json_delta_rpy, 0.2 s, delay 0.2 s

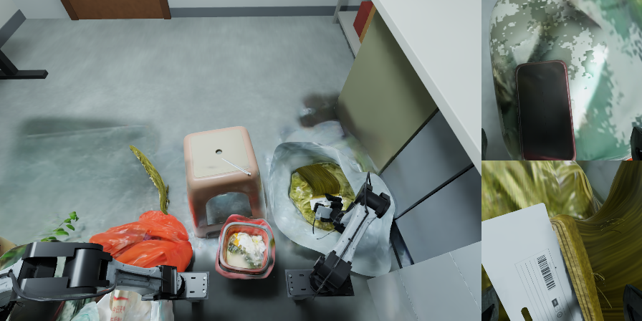R 390 -402 139, 81 24 -53, 58 -21 79, 87. L -32 687 486, 9 49 -87, 99 -17 0, 98. Camera -107 20 1297, 55 -1 -84, -2 -100 0

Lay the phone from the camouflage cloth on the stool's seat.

{"right": {"position": {"x": -17.2, "y": 8.6, "z": 18.8}, "rotation": {"roll": 3.8, "pitch": 2.9, "yaw": -3.5}, "grip": 0.84}, "left": {"position": {"x": -7.4, "y": 2.0, "z": -13.0}, "rotation": {"roll": 0.0, "pitch": -0.2, "yaw": 0.9}, "grip": 1.00}}
